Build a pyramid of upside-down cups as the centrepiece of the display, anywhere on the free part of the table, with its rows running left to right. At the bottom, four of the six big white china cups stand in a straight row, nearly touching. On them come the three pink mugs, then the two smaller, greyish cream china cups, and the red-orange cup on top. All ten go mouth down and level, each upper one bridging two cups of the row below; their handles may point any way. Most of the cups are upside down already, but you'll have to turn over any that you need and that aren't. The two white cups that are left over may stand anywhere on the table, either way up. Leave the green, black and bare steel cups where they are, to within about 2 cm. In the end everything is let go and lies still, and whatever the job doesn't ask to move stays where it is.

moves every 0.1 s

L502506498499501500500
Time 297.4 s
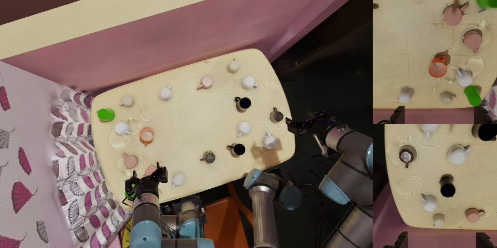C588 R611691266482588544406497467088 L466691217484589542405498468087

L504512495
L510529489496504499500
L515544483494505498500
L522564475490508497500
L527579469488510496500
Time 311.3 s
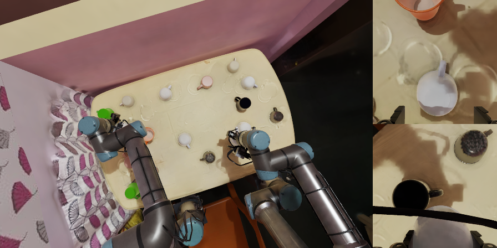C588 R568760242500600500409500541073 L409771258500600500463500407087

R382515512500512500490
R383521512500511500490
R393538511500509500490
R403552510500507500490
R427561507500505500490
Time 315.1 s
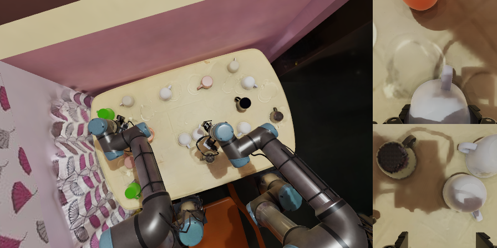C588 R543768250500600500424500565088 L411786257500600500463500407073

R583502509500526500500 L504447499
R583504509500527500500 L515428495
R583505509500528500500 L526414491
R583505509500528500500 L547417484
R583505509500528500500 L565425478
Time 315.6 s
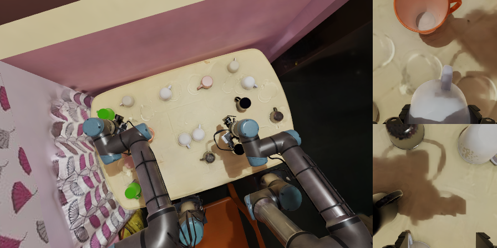C588 R568769253500600500445500583088 L417766255500600500463500407073

R579505509500526500500 L582445471
R576505508500524500500 L594464466
R562504506500520500500 L602478464
R549503505500515500500 L606488462
R532502503500510500500 L607495461
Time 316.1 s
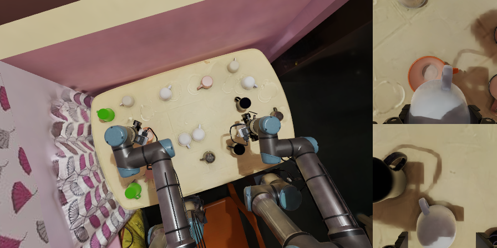C588 R588771256500600500465500594088 L445755246500600500463500407073

R520501501500506500500 L607499461
R511501500500503500500 L601517463
R505500500 L595534465
R503500500 L577557472
L560574477
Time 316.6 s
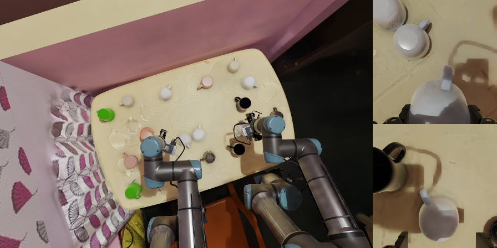C588 R592771256500600500469500595088 L474761236500600500463500407073

L540577484
L525576489
L514561493
L508547496
L504531498
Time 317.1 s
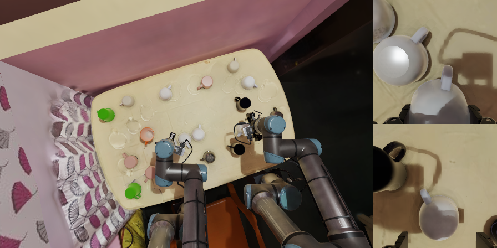C588 R592771256500600500469500595088 L482780233500600500463500407073

L502518499
L501510499
L500505499
L500503500
hold
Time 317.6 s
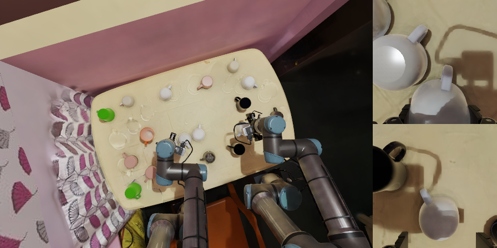C588 R592771256500600500469500595088 L482785233500600500463500407073

hold
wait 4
R497505499 L500503501
R495509497 L500506502
R494524497 L500508502
R494538497 L499509502
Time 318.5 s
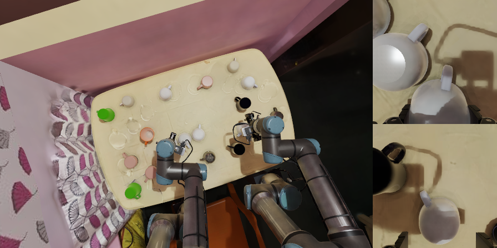C588 R591773256500600500469500595088 L482786233500600500463500407073

R495546498 L499507501
R497550498 L499505501
R498543499 L500503500500500500514
R499535499 L500501500500500500514
R500523499 L500494500500500500514
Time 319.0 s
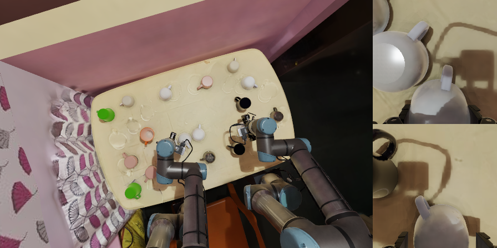C588 R590786255500600500469500595088 L482787234500600500463500407074

R500513499 L500487500500500500514
R500506499 L498466499500500500511
R500501500 L496447499
R500498500501500500460 L474441490
R500496500501500500460 L453439481500501500500
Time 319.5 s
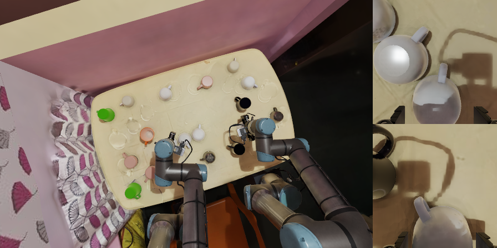C588 R590788255500600500469500595088 L480778233500600500463500407087

R500496500500500500460 L430456470500504500500
R500496500 L414472463500506500500
R499489499500500500468 L404487458500507500500
R498482501500500500469 L398497456500508500500
R477474500501497500469 L398502456500508500500
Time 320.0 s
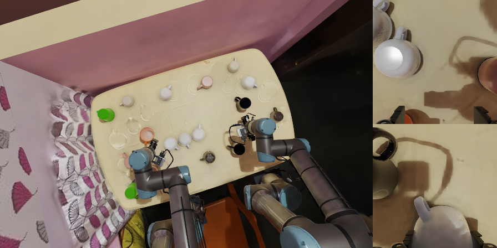C588 R590786255500600500469500595073 L455769223500600500457500410087

R457468499501494500469 L399506456500509500500
R429472498501485500490 L409506461500509500500
R408477498500478500490 L420506465500509500500
R395484497500473500490 L438505473500507500500
R388490496500470500490 L453503479500506500500
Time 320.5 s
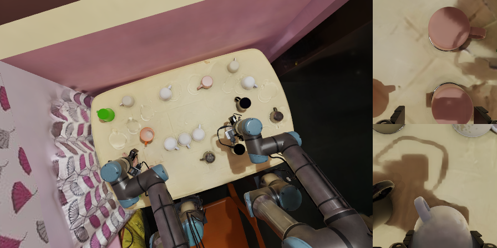C588 R569779255500600500454500589073 L430771211500600500450500414087

R399503496500476500490 L470502487500504500500
R412514496500482500490 L482501492
R438521497500489500490 L491500496
R460525498500494500490 L495500498
R478520499 L498499499
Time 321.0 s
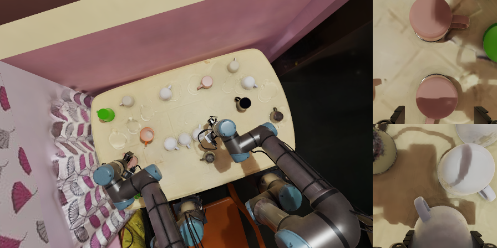C588 R546782253500600500439500579073 L424772209500600500447500415087

R489513500 L499499500
R495507500
R497503501
R498501501
hold
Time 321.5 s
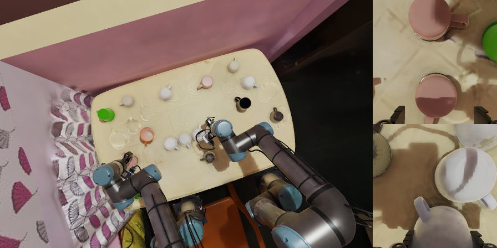C588 R544785253500600500438500579073 L424771209500600500447500415087

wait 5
R499504500 L502505499
R498507499 L505510499
R498509499 L505525499
R498509499 L505539499
R499508499 L504547499
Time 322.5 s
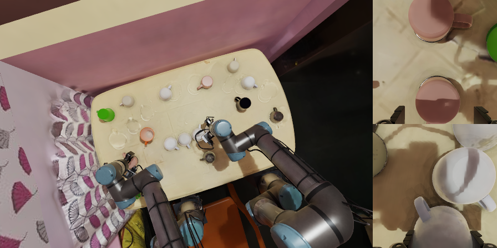C588 R543786254500600500438500579073 L425776209500600500447500415087

R500506499 L503552499
R501504499500500500515 L502544499
R501502499500500500515 L501536500
R501495499500500500515 L500524500
R501487499500500500515 L500515500
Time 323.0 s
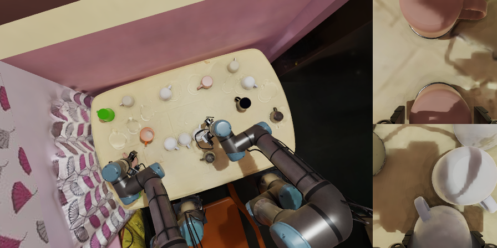C588 R543787254500600500438500579082 L425788209500600500447500415087

R500470503500500500513 L500507500
R500455508 L500502500
R498454526500501500500 L500498500500500500460
R498458543500503500500 L500496500500500500460
R497469559500506500500 L500495500500500500460
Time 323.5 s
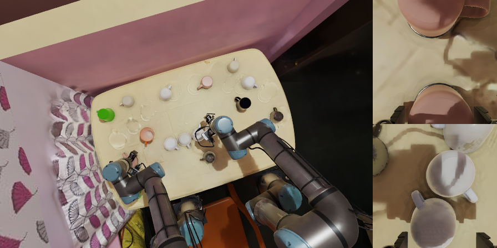C588 R543776259500600500439500579088 L425789209500600500447500415079

R496479569500510500500 L500494500
R496488575500514500500 L500488500500500500466
R496493578500517500500 L500482500500500500470
R496496580500519500500 L505464502500500500470
R496497580500520500500 L509447504500499500470
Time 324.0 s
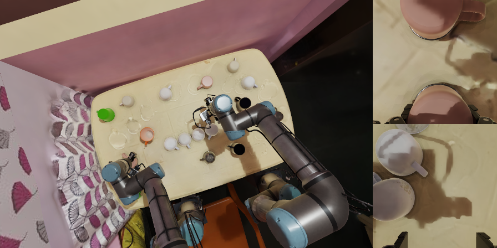C588 R541772281500600500451500587088 L426785208500600499447500415069

R496498581500520500500 L528436513501497500490
R496498581500521500500 L546431520501496500490
R496499581500521500500 L568442529501494500490
R496499580499521500500 L584455535500493500490
R497499576499520500500 L595470539500492500490
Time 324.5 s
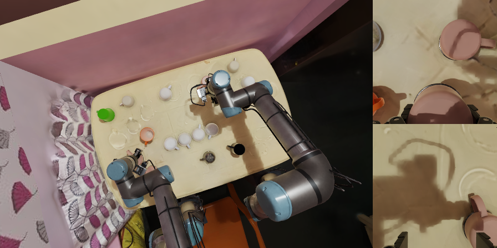C588 R539772305500600501470499595088 L440769216500600500451500413069

R497499573499519500500 L601481540500491500490
R498499559500515500500 L604487541500491500490
R498499547500512500500 L605490541500491500490
R499500530500507500500 L603495540500492500490
R500500518500504500500 L601498539500493500490
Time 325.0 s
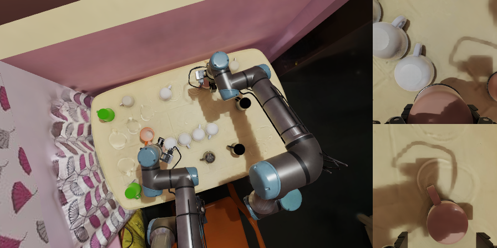C588 R538771322500600500485500599088 L471765229500600500459500409069

R501500509 L587508533500495500490
R501500505 L573516528500497500490
R501500502 L550520520
L531521512
L517516506
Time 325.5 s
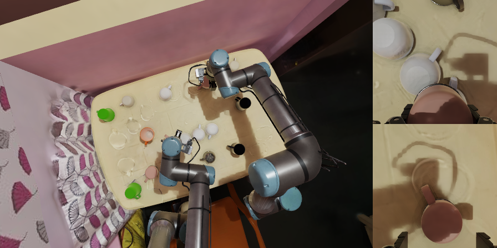C588 R538771323500600500486500599088 L491770237500600500462500407069

L508510503
L504505501
L502502501
hold
hold
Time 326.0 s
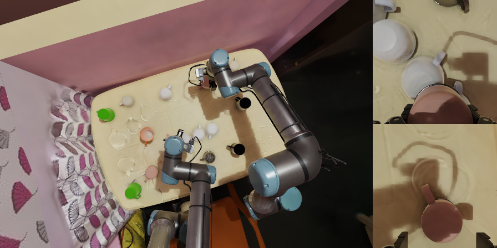C588 R538771323500600500486500599088 L492772237500600500462500407069

hold
L499498499
L499498499
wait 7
R497505501 L501504501
R495510502 L503507501
